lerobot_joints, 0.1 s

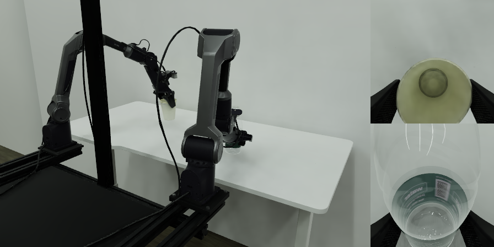R joints 12 105 -20 0 -46 0, 348 -229 56, 81 18 -56, 21 -98 -1, 61. L joints -22 109 -80 0 39 4, 434 136 125, 39 -18 -90, -42 -91 0, 75. Camera -630 -690 476, 78 54 -32, 57 -82 0
{"right_j1.pos": 11.9, "right_j2.pos": 105.4, "right_j3.pos": -19.6, "right_j4.pos": -0.2, "right_j5.pos": -45.9, "right_j6.pos": 0.1, "right_grip.pos": 61, "left_j1.pos": -22.2, "left_j2.pos": 108.6, "left_j3.pos": -80.4, "left_j4.pos": -0.3, "left_j5.pos": 39.2, "left_j6.pos": 3.5, "left_grip.pos": 75}

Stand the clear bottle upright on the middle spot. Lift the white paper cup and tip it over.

{"right_j1.pos": 11.9, "right_j2.pos": 102.8, "right_j3.pos": -19.8, "right_j4.pos": -0.1, "right_j5.pos": -45.6, "right_j6.pos": 0.0, "right_grip.pos": 56, "left_j1.pos": -22.2, "left_j2.pos": 107.1, "left_j3.pos": -81.0, "left_j4.pos": -0.4, "left_j5.pos": 40.7, "left_j6.pos": 3.5, "left_grip.pos": 73}
